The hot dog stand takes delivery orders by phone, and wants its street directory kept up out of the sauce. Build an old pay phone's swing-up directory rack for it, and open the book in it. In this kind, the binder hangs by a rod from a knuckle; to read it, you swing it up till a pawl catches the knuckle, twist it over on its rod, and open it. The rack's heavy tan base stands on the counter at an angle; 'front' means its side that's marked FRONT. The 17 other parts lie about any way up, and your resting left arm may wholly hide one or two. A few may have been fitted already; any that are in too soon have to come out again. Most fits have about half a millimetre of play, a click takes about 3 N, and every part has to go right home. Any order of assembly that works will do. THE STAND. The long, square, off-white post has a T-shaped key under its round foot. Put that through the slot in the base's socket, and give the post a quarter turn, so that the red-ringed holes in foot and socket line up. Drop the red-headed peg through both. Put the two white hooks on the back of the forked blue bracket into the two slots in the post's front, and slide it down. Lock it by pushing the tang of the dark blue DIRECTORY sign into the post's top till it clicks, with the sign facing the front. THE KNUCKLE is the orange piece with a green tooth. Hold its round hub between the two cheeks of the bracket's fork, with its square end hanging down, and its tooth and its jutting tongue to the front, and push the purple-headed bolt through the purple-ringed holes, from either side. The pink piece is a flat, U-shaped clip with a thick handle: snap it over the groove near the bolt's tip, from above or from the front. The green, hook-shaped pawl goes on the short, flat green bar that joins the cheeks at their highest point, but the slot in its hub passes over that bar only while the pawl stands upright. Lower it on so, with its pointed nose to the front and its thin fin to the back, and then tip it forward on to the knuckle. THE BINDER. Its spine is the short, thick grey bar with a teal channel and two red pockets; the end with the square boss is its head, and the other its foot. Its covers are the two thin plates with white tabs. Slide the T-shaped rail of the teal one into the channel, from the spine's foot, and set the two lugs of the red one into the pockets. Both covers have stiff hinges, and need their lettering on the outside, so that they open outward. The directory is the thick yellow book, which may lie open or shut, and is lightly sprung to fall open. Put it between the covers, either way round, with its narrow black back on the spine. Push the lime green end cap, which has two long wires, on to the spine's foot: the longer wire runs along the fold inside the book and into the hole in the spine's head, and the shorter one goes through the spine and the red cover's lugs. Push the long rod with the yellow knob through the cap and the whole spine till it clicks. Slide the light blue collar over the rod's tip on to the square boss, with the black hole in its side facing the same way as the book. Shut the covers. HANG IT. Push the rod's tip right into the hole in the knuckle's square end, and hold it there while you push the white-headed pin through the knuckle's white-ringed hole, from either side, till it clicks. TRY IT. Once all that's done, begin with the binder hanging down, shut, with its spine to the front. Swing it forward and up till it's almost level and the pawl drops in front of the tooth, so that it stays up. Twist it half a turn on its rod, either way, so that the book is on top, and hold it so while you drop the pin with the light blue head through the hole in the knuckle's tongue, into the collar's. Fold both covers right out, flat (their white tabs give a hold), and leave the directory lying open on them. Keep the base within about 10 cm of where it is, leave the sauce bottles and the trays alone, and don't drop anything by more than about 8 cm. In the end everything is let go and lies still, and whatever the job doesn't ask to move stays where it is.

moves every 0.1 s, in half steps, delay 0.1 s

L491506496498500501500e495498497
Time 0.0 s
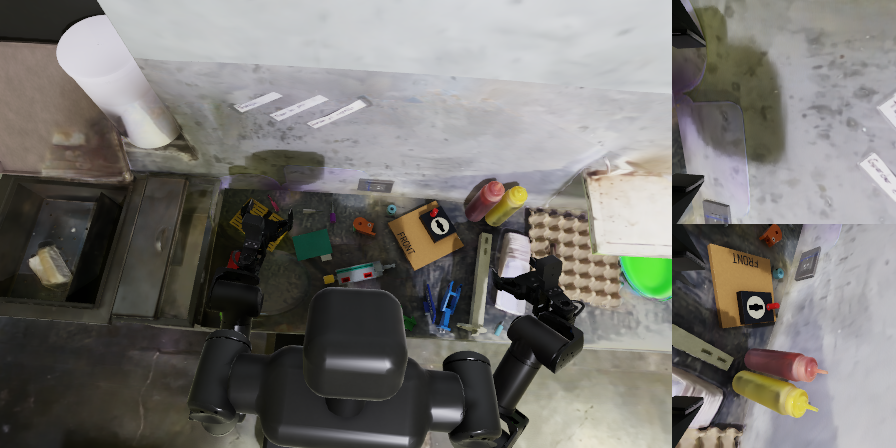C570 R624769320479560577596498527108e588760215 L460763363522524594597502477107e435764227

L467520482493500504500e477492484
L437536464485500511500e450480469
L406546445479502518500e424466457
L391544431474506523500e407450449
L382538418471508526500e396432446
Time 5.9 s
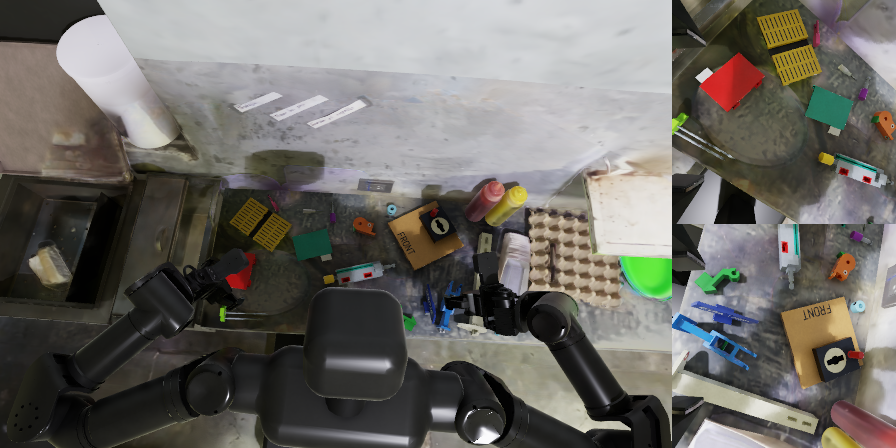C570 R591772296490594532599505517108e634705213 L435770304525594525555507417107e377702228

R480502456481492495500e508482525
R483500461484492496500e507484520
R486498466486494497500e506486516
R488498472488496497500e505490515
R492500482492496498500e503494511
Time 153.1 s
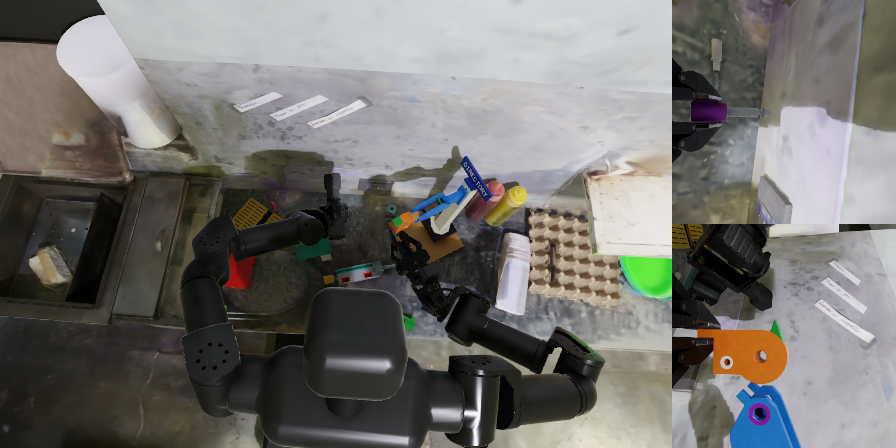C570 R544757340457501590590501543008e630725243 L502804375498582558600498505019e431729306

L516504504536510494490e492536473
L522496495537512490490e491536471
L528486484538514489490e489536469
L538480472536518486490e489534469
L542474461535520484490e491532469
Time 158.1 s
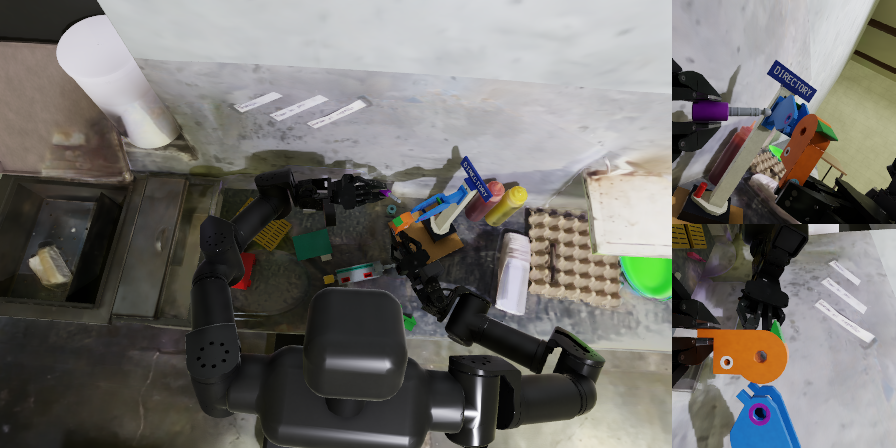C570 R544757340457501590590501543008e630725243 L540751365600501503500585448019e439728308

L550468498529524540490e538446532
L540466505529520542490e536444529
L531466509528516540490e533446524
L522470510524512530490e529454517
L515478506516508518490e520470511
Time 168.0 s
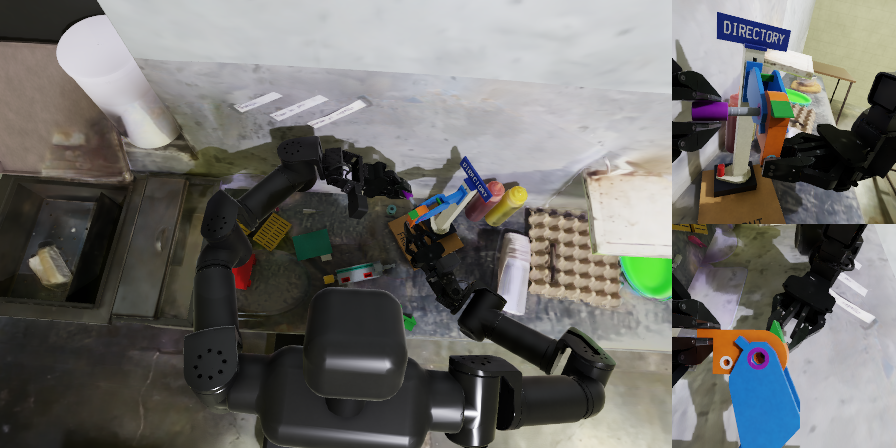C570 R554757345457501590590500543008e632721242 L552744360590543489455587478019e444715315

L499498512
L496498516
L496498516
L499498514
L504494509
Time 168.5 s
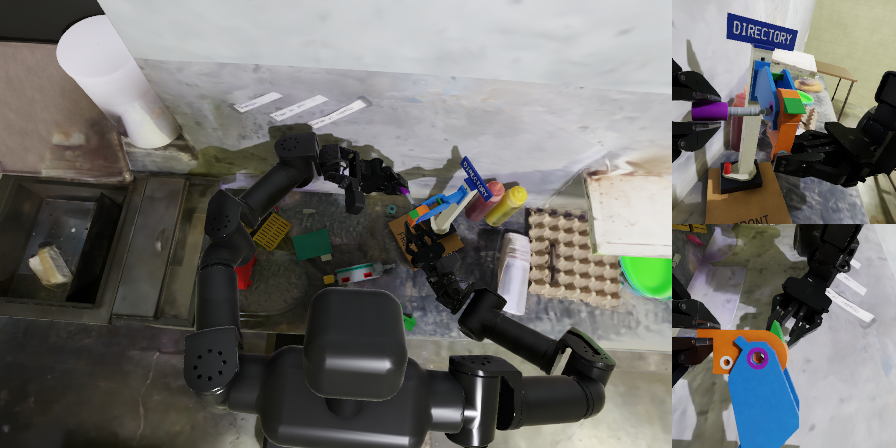C570 R555757345458501591591500542008e632721242 L550744364589544490455586477019e446714316

L507492504
L509492498
L509492498
L509492498
L504494499
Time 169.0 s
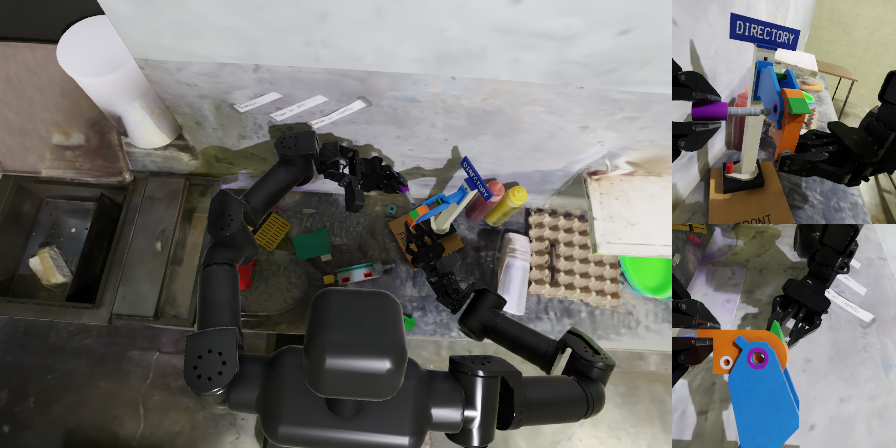C570 R555757345458501591591500542008e632721242 L551744364589544490455586478019e447714316

L502496500
hold
hold
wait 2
L500496498
L499494496502500500490
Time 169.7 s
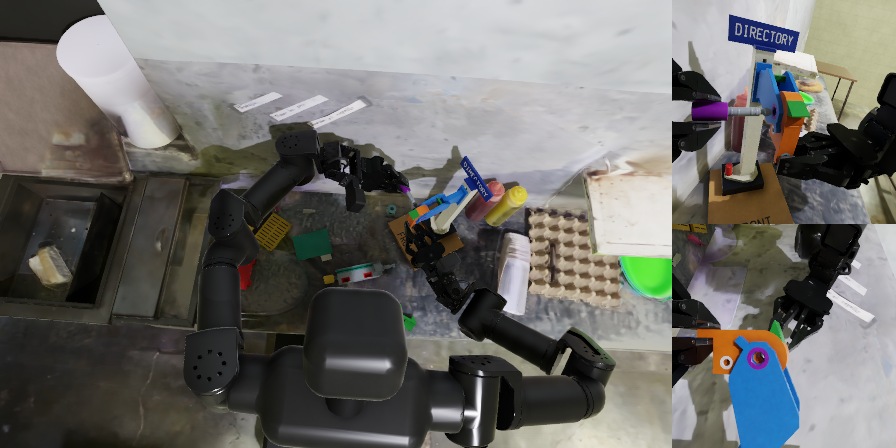C570 R555757345457501590590500543008e632721242 L551743364589544489455586478019e448714316

L499496494
L495500495
L495502495
L498502493
L494502499
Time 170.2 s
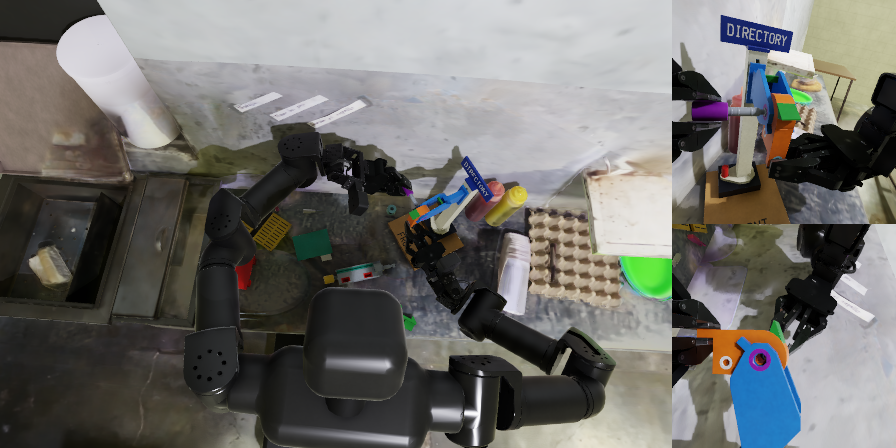C570 R555757345458501591591500542008e632721242 L553743362589544490454586479019e446714316

L494502499
L493502504
L493500504
L493500504
L493502504
L495500505
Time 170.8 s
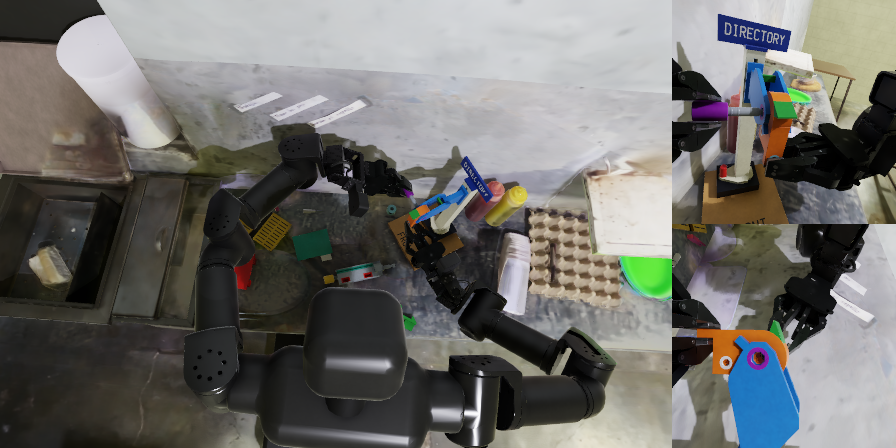C570 R555757345457501590590500543008e632721242 L553743361589544489454587479019e445714316

L495500505
L495502503
L497502503
hold
hold
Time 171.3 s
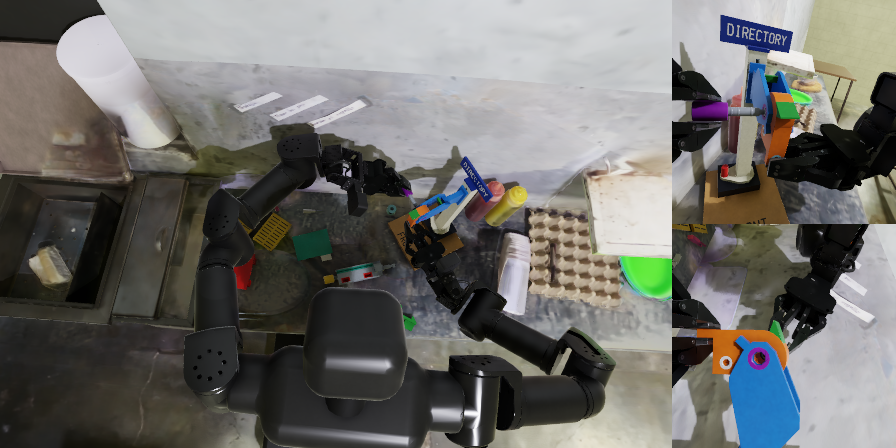C570 R555757345457501590590500543008e632721242 L552743362589544490455587479019e445714316

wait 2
L503500495
L509502490500498502490
L506502491
L503502495
L503502495
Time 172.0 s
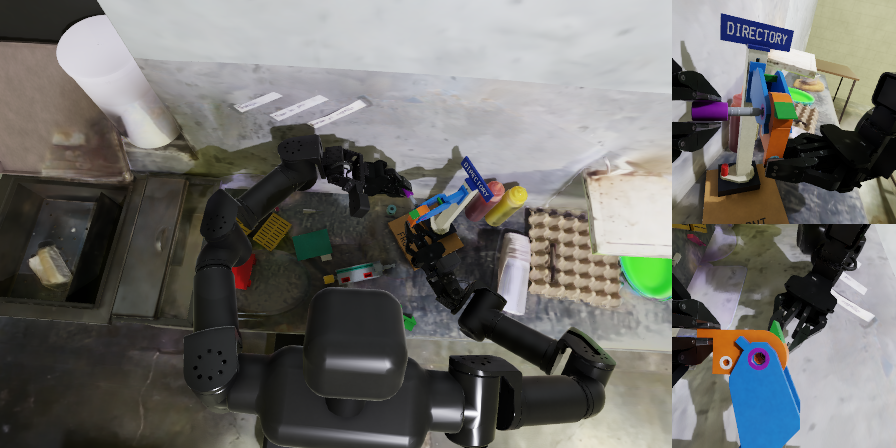C570 R555757345458501591591500542008e632721242 L553743361589545491454586478019e443715315

L503502497
L503502497
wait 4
L503500497
L503500495
L503500495
hold
hold
hold
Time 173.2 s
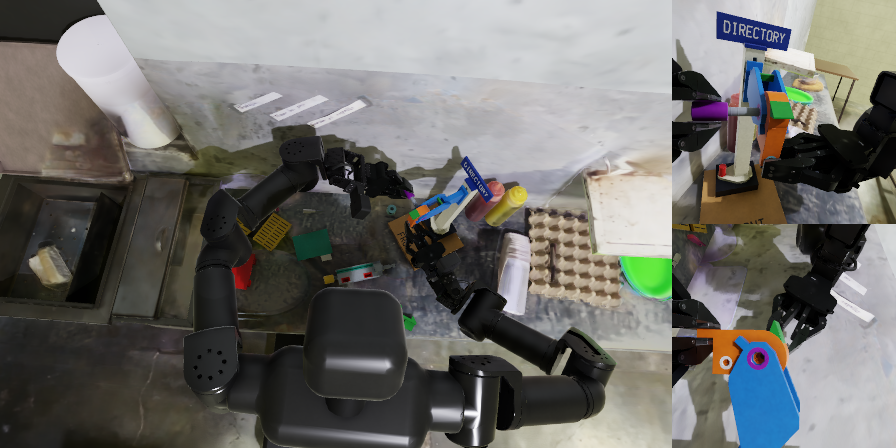C570 R555757345457501591591500543008e632721242 L553743360589545491454586478019e443715315

hold
hold
L497500503
L497500503
L497500503
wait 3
L501500496
L505500489
L505500489
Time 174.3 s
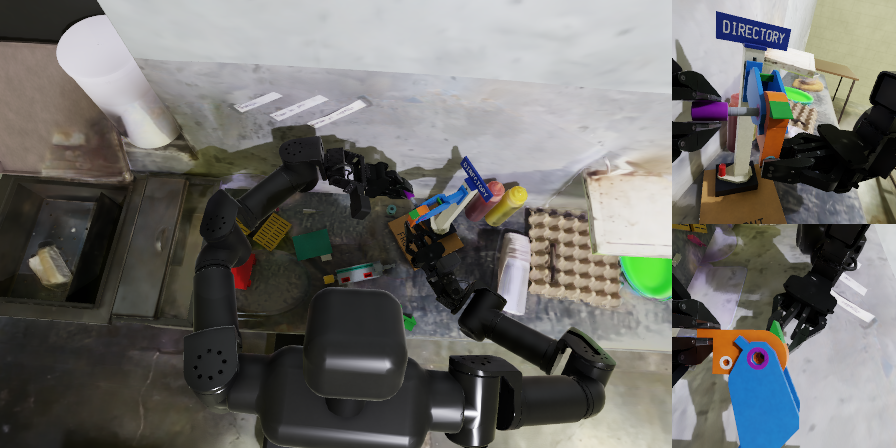C570 R555757345457501590590500543008e632721242 L553743360589545491454586478019e443715315

L507500487
L507500487
L505500487
L508500485
L508500483
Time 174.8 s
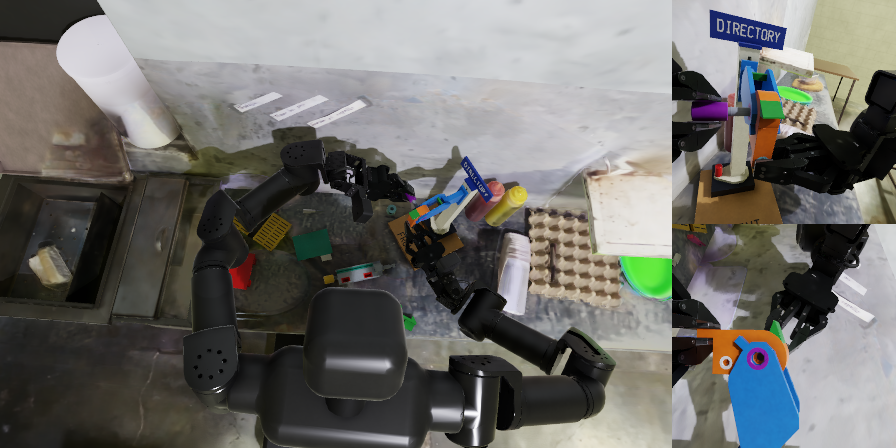C570 R555757345457501590591500543008e632721242 L554743358589545491454586478019e441716315

L507500487
L505500489
L504500491
L504500493
L504500493
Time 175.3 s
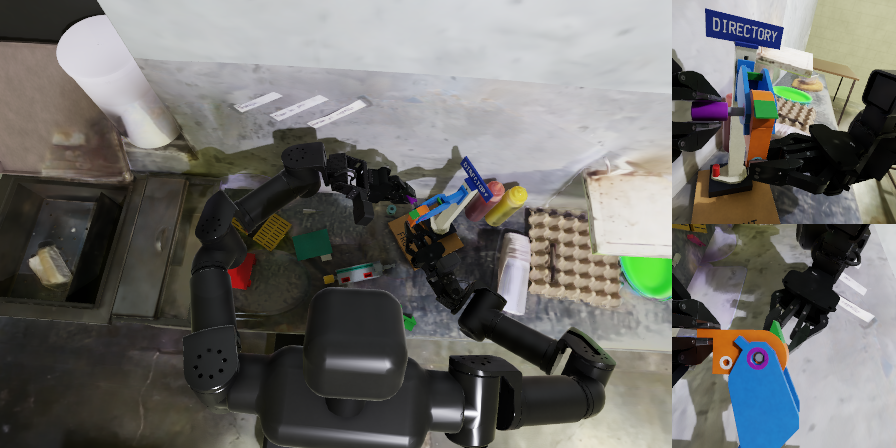C570 R555757345457501590591500543008e632721242 L555743356589545491454586478019e440716315

L504500493
L503500495
L503500495
L503500497
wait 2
L503500497
L503500495
L503500495
L501500494
L501500496
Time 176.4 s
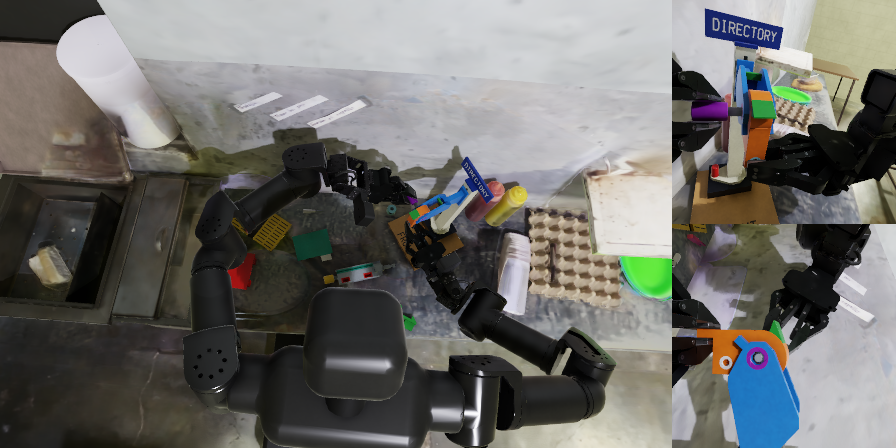C570 R555757345458501591591500542008e632721242 L555743356589545491454586478019e440716315

L501500496
L501500496
L501500496
L501500496
L501500496
L501500496
L501500496
L501500496
L501500496
L501500496
L501500496
L501500496
L496500507
L489500520
L489500528
R504498501 L488498534
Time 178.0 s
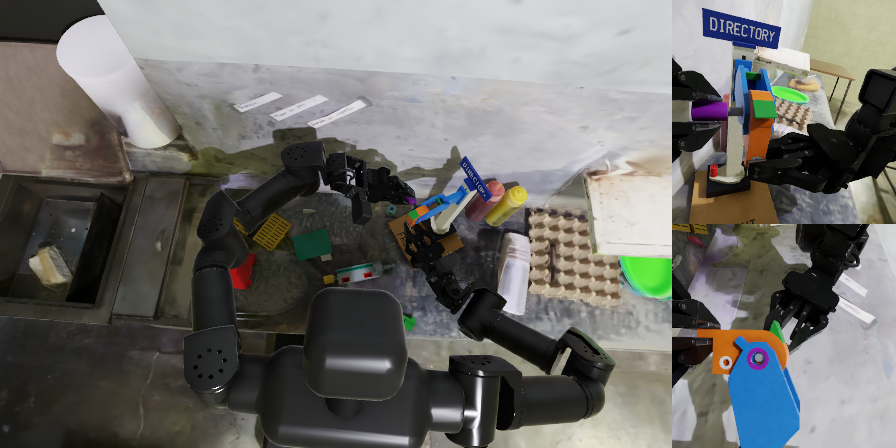C570 R554757345457501590590500543008e632721242 L554743357589544489455586478019e442716315

L489500528
L496500518
L496500516
L496498516
L493500521
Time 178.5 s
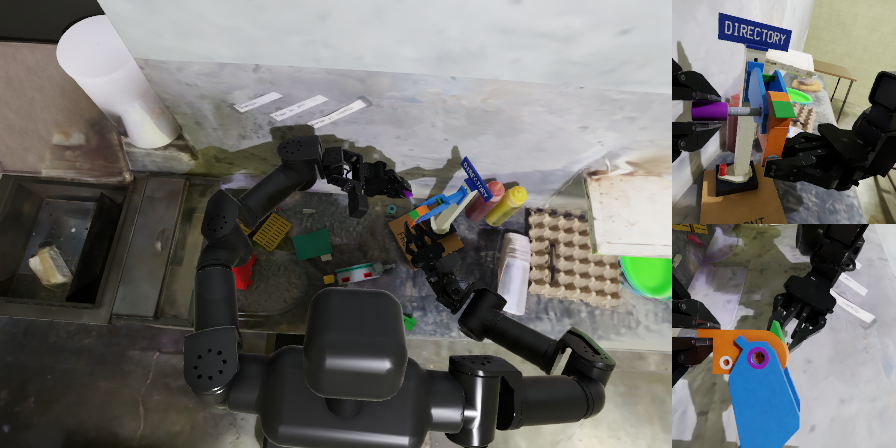C570 R555757345457501590590500543008e632721242 L552743361589544490455586478019e444715315

L493500519
L494500517
L500498510
L502498507
L503498505
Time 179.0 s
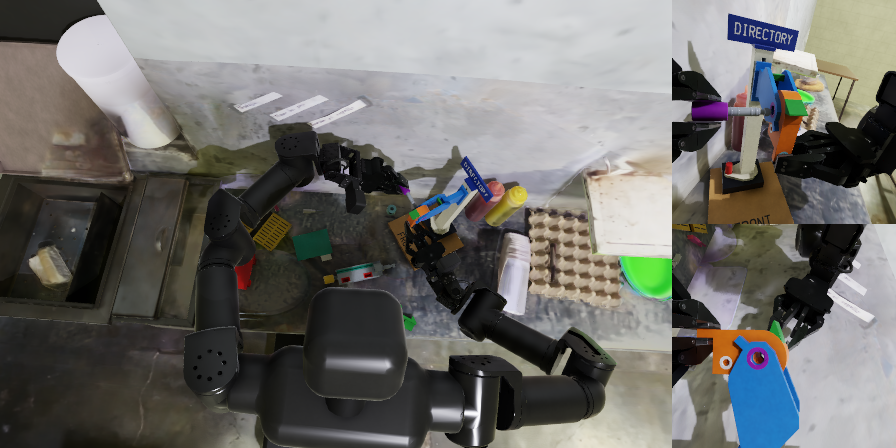C570 R555757345457501590590500543008e632721242 L551744364589545490454586478019e446714316

L501498504
L501496502
L501496502
L501498504
hold
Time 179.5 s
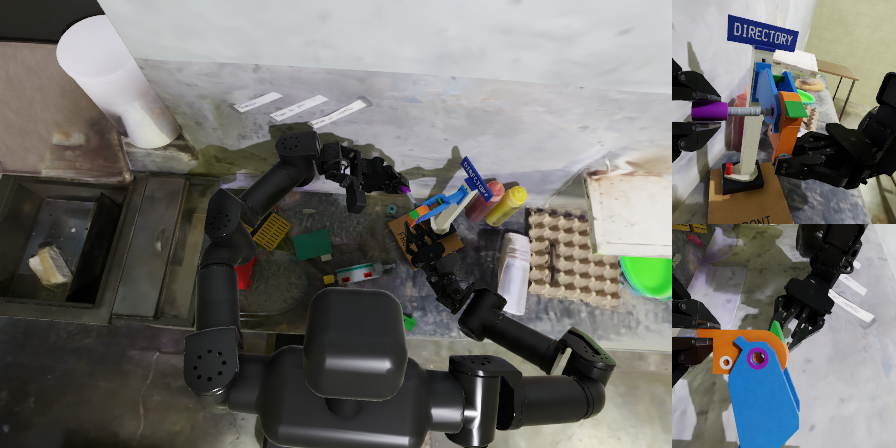C570 R555757345457501590590500543008e632721242 L551743364589545491454586478019e446714316

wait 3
L502500499
hold
L503500495
L506500491
L502502490
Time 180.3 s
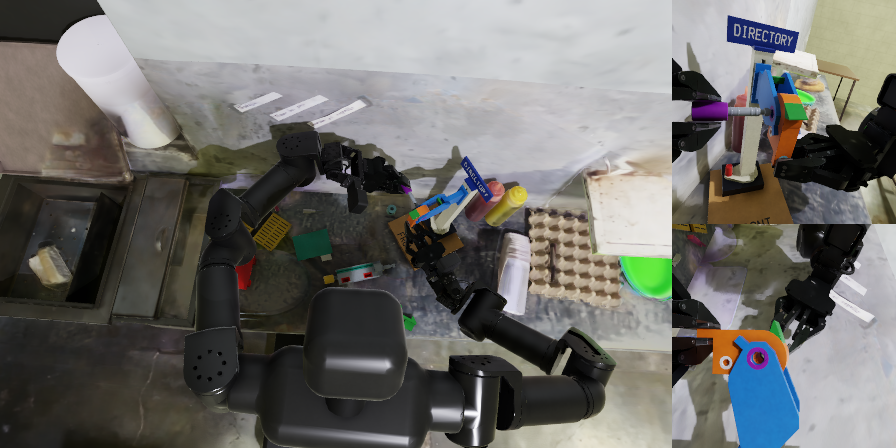C570 R555757345457501590590500543008e632721242 L552743364589545491454586478019e446714316

L499504487
L498504489
L498504489
L498504491
L500504492
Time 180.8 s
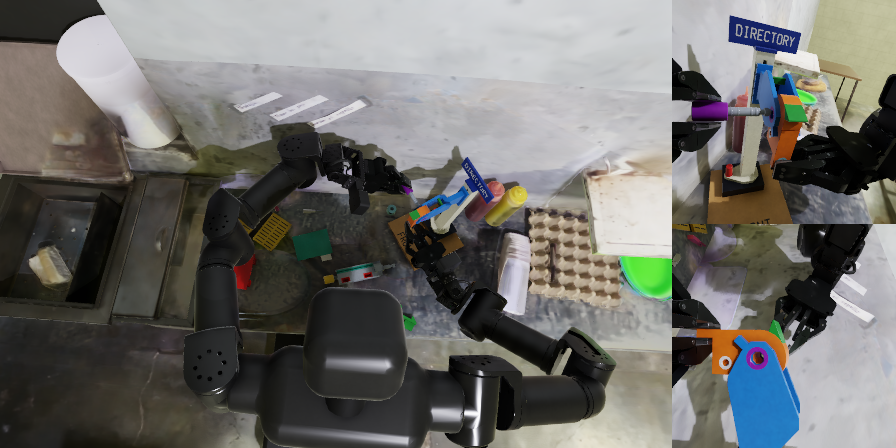C570 R555757345457501590590500543008e632720242 L552743363589545492454586478019e445714316

L500504492
L498504491
L498504491
L500504492
L500504492
L498504491
L498504491
L500504492
L500504492
L497504497
L493504502
L494504509
L495502511
L499500506
hold
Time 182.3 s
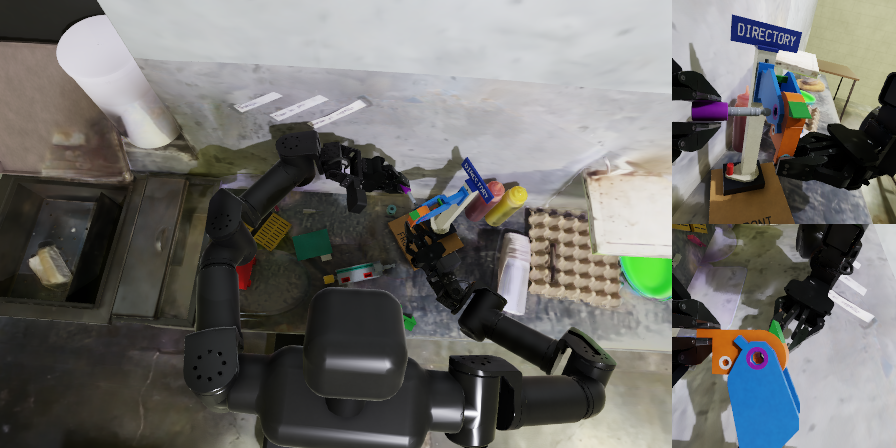C570 R555757345457501590590500543008e632720242 L551743364589545491454586478019e446714316

hold
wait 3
L499498498502502500490
L499496496
L502498492
L502500492
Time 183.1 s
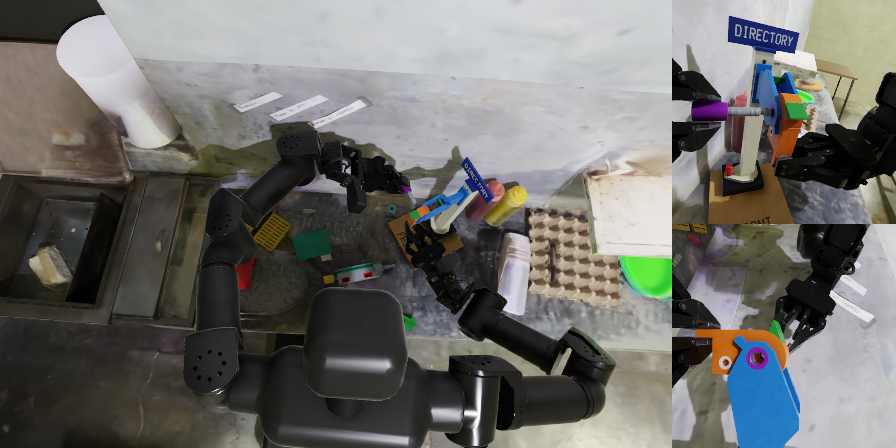C570 R555757345457501590590500543008e632720242 L552743364589545490454586479019e446713316

L500502492
L501502488
L501502488
L500502490
L496500501
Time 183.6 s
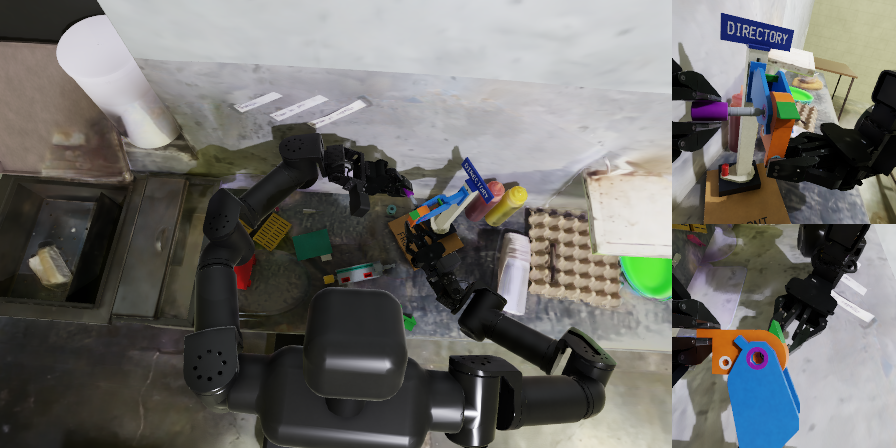C570 R555757345457501590590500543008e632721242 L553743361588545490453586479019e445714316

L495500503
L495500503
L495500503
L495500503
L495500503
L495500505
L495500503
L497500503
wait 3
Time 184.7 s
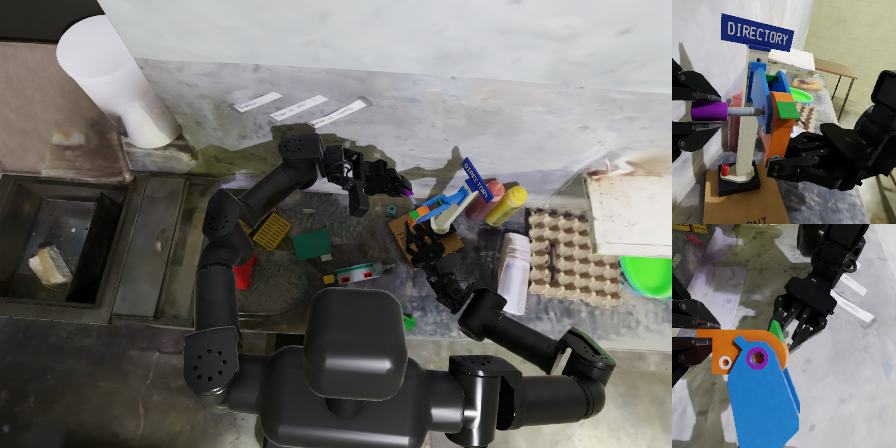C570 R555757345457501590590500543008e632721242 L553743361589545490454586479019e445714316

hold
L503500497
L506502493
L506502493
L503502495
hold
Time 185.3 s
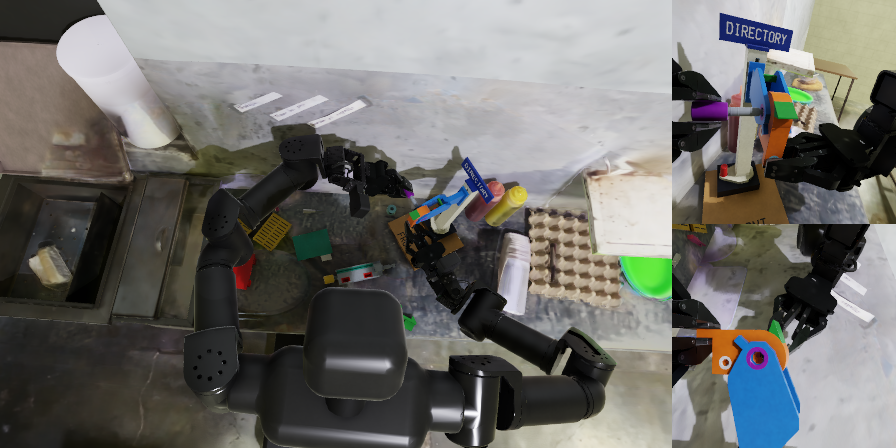C570 R555757345457501590590500543008e632721242 L553743361589545490454586479019e444714316

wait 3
L503500497
L503500495
L503500497
hold
hold
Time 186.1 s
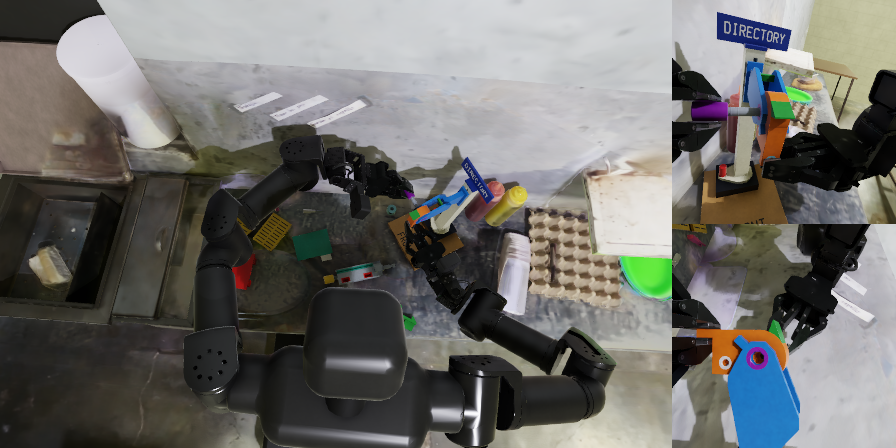C570 R555757345457501590590500543008e632721242 L553743360589545490454586479019e444715315

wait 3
L504500493
L507500487
L508500483
L509500480
L510500478
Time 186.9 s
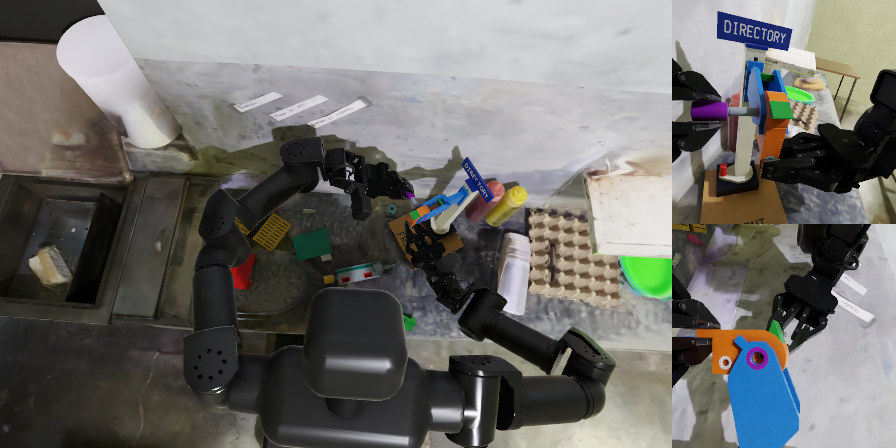C570 R555757345457501590590500543008e632720242 L554743360589546492454586478019e442715315

L511500478
L512500476
L509500480
L509500480
L509500481
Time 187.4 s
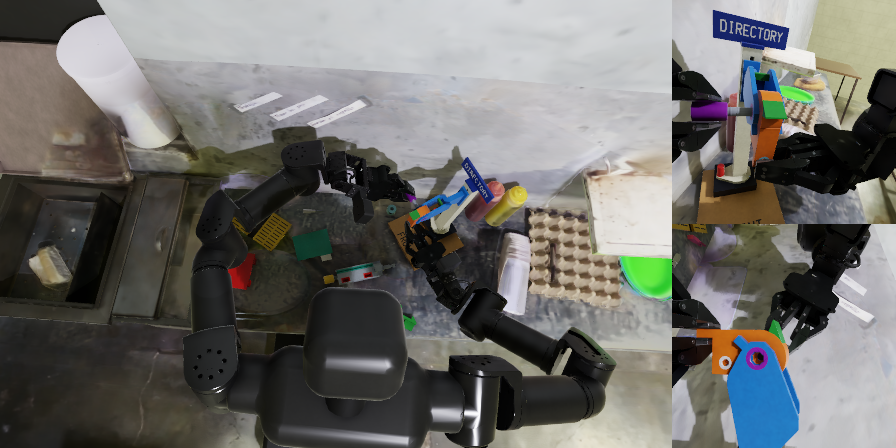C570 R555757345457501590590500543008e632720242 L554743358589546492454586478019e441715315

L509500481
L509500481
L509500481
L509500481
L509500481
L509500481
L509500481
L509500481
L509500481
L509500481
L509500481
L504500493
L499500504
L497500514502502500490
L495498519
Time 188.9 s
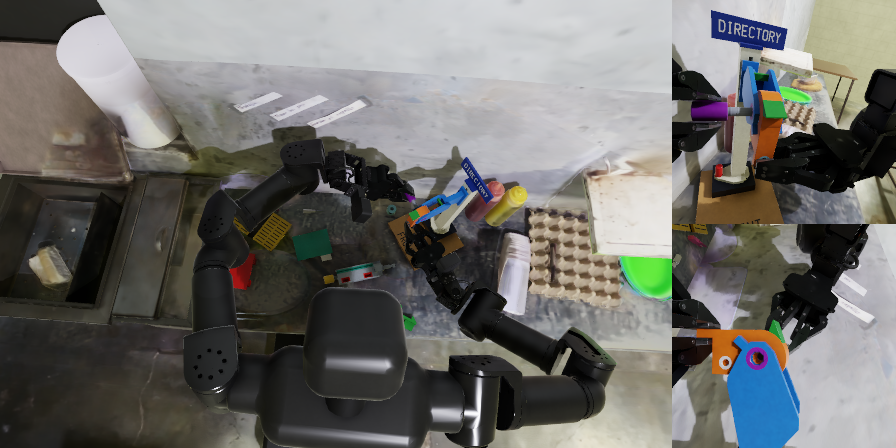C570 R555757345457501590590500543008e632721242 L554743359589545491454586479019e442715315

L497498514
L501500506
L503500503
L503500505
L501498506
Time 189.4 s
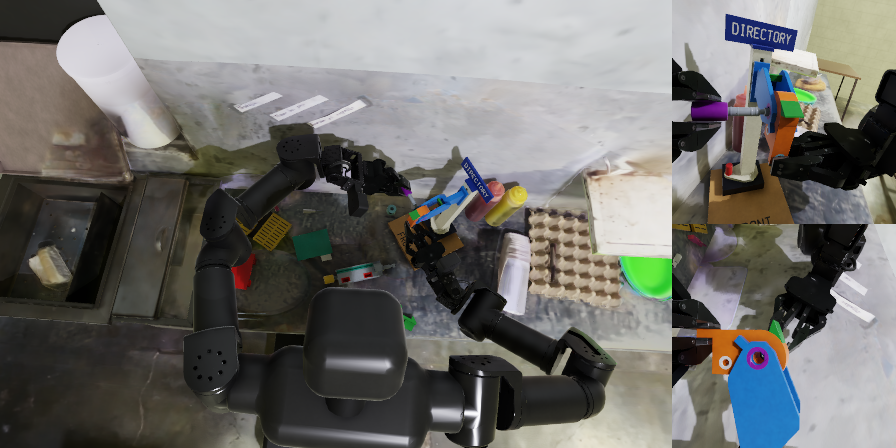C570 R555757345457501590590500543008e632721242 L552743363589545492454586479019e444714316

L500498508
L503498503
L507498498
L510498494
L510498494
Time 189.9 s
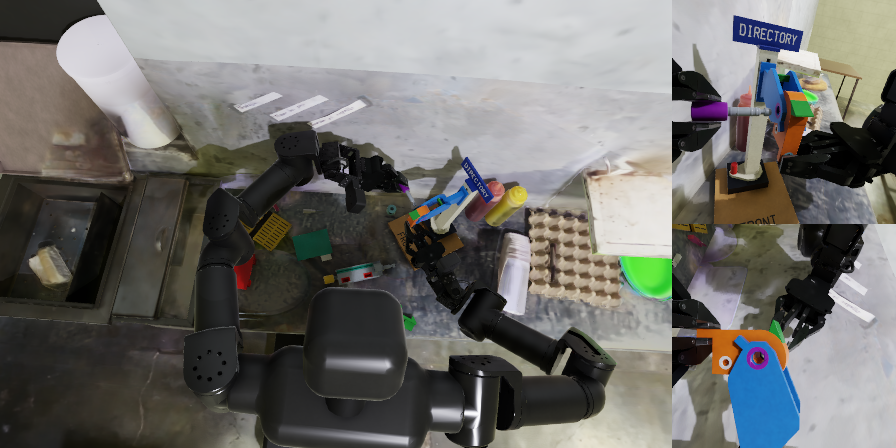C570 R555757345457501590590500543008e632721242 L551743365589545492454586479019e445713316

L505498495
hold
hold
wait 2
L500500498
L501498496
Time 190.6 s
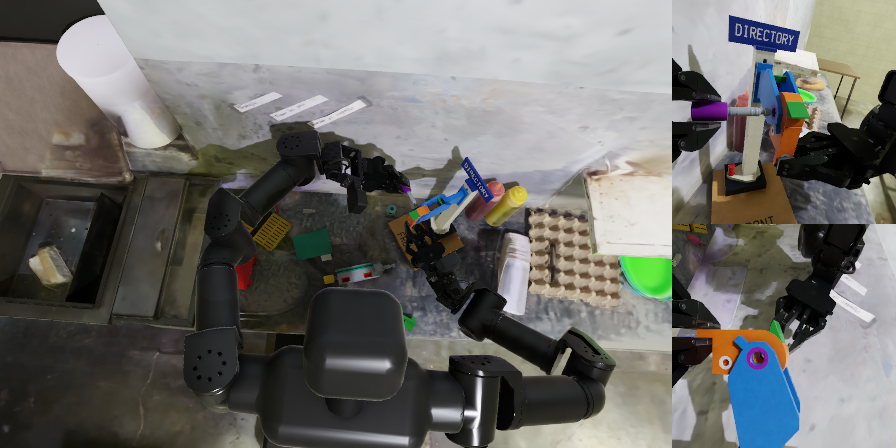C570 R555757345457501590590500543008e632721242 L552743364589545491454586480019e446713316

L502500492
L500502492
L501502488
L500502490
L500502492
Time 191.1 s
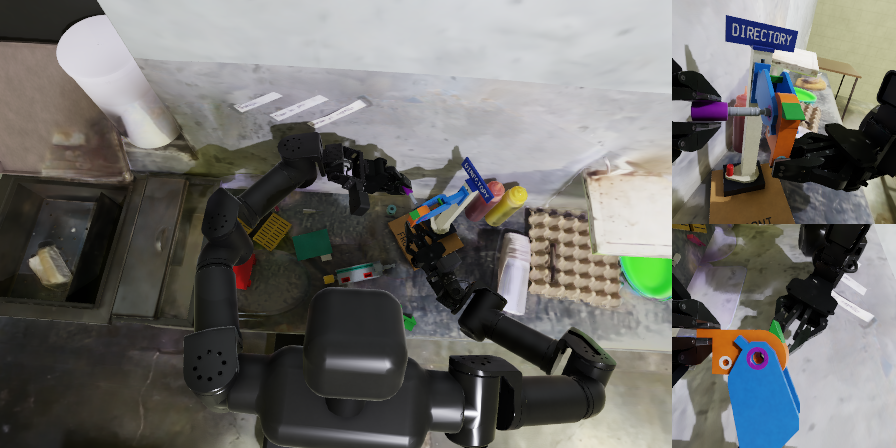C570 R555757345457501590590500543008e632720242 L553743362588546492453586480019e444714316

hold
hold
L495500503
L495500503
L495500503
L495500503
L497500503
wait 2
L501502496
L506502491
L506502491
L503502495
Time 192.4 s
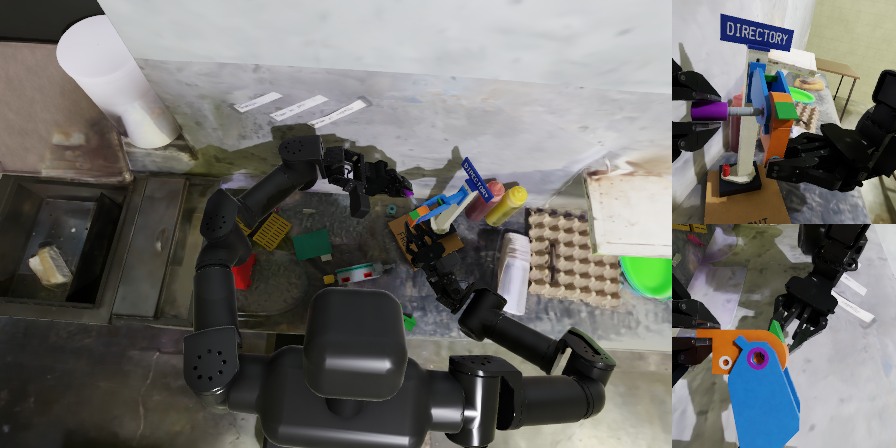C570 R555757345457501590590500543008e632721242 L553743361589545491454586479019e443714315

hold
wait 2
L504502491
L508502485
L508500483
L508500483
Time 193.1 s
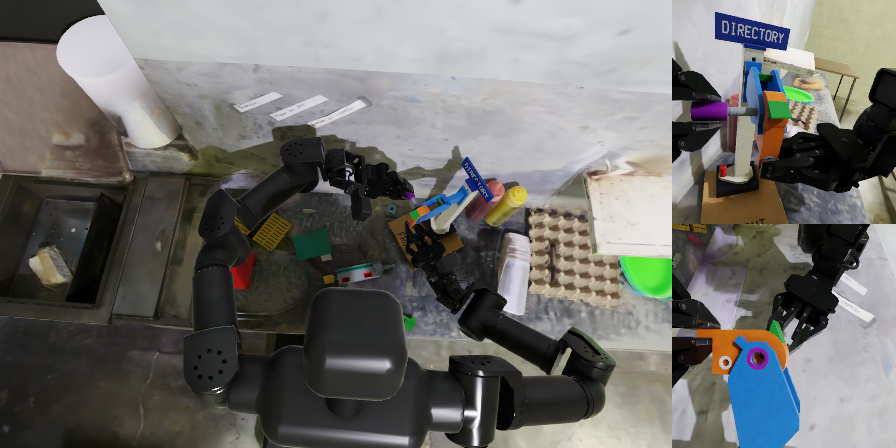C570 R555757345457501590590500543008e632721242 L554743359589545492454586479019e442715315

L510502484
L510502484
L511502482
L511502482
L507500487
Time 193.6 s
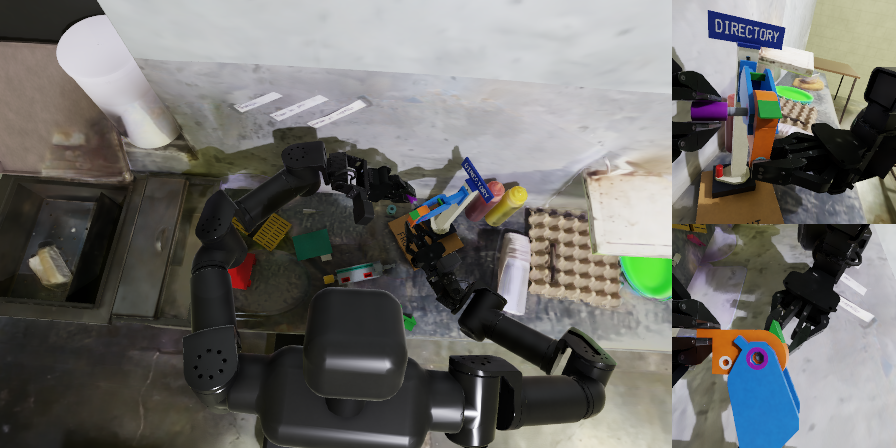C570 R555757345457501590590500543008e632721242 L555743357589546492454586479019e441716315

L506500491
L506500491
L506502491
L506502491
L506500491
L506500491
L504500493
L504500493
L506500493
L506500493
L504500493
L504500493
L504500493
L506500493
L499500504
L494500515
L492500525
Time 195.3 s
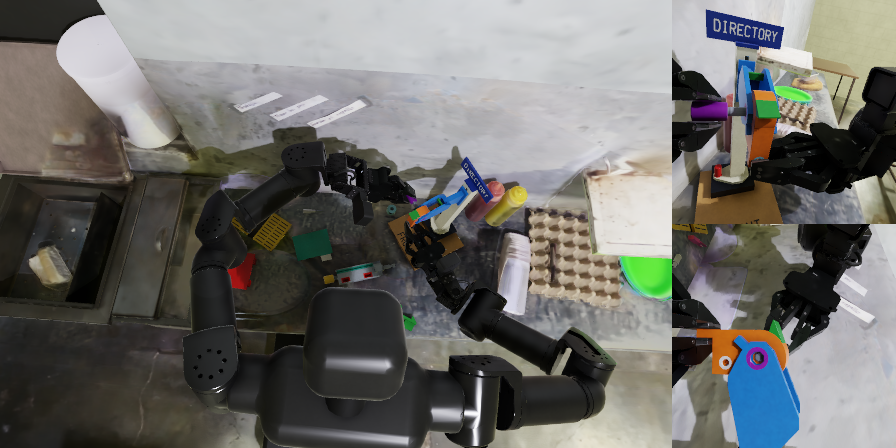C570 R555757345457501590590500543008e632721242 L555743357589545491454586480019e441716315

L491500529
L492500527
L499500514
L499500512500496502490
L497500514
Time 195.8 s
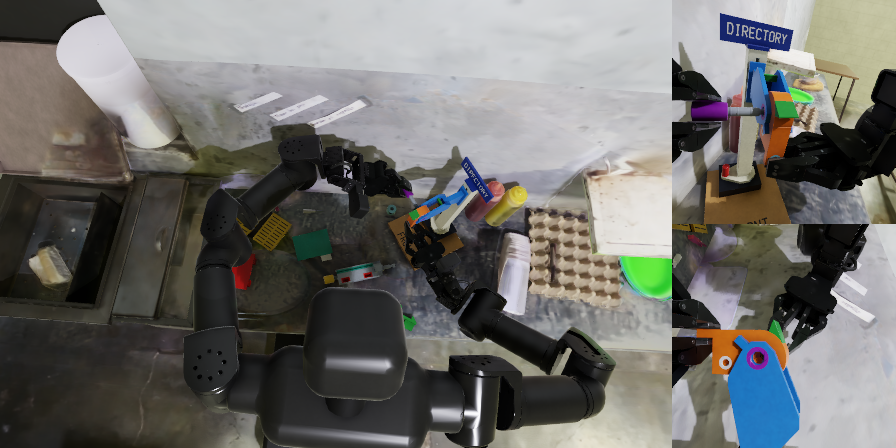C570 R555757345457501590590500543008e632721242 L553743361589545491454586479019e444714316

L494500517
L493500521
L499498512
L502498507
L503498503
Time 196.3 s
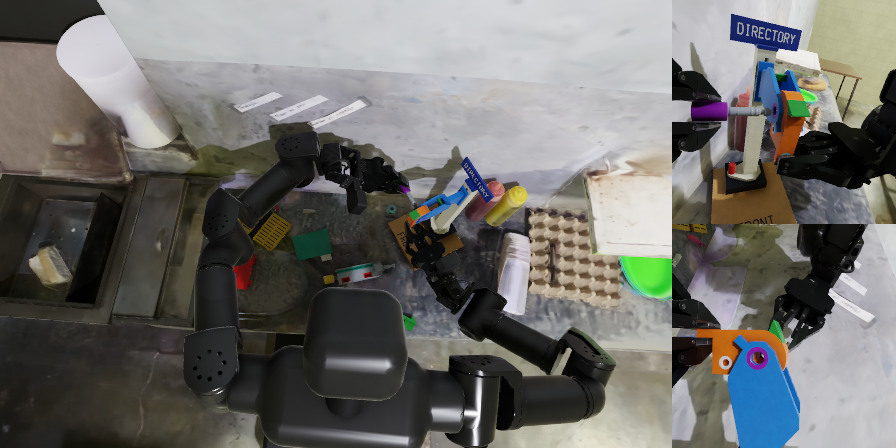C570 R555757345457501590590500543008e632721242 L551744364589545492454586478019e445714316

L504496501
L504496501
L504496501
L504498501
hold
hold
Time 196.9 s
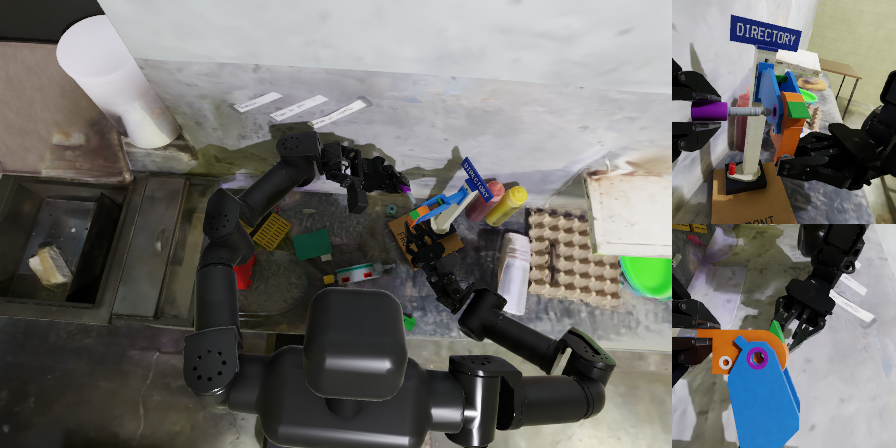C570 R555757345457501590590500543008e632721242 L551743364589546492454586479019e445714316

hold
L500500498
L499502496
L500502492
L498504493
L498504491
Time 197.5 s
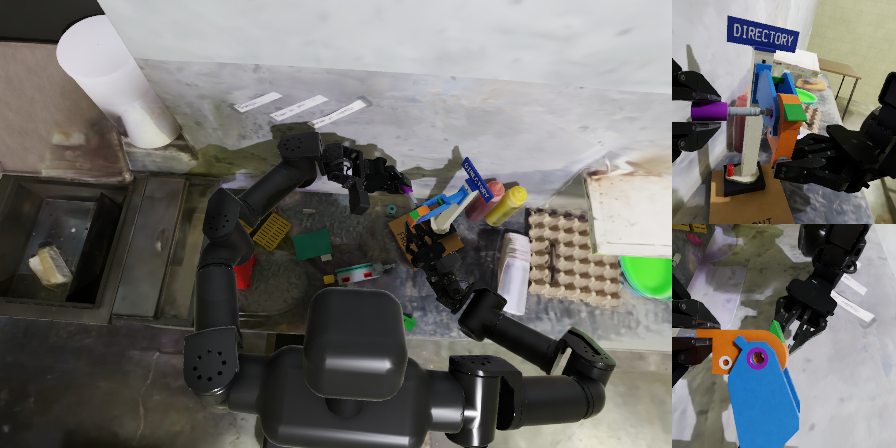C570 R555757345458501591591500542008e632721242 L552743363589546492454586479019e445714316

L499504487
L498504489
L500504492
L496502501
L496502501
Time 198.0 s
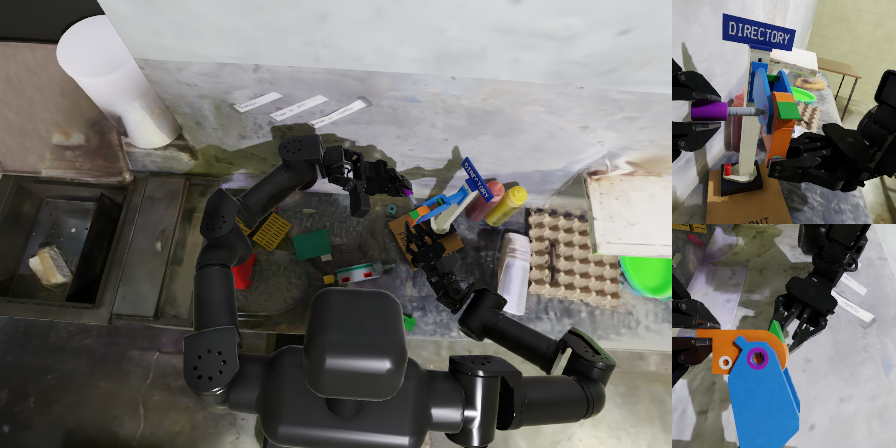C570 R555757345457501590590500543008e632720242 L553743362589546492454586479019e443714316

L496502501
L496502501
L495502503
L495502503
L495502503
L495502503
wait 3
L503502497
L506502491
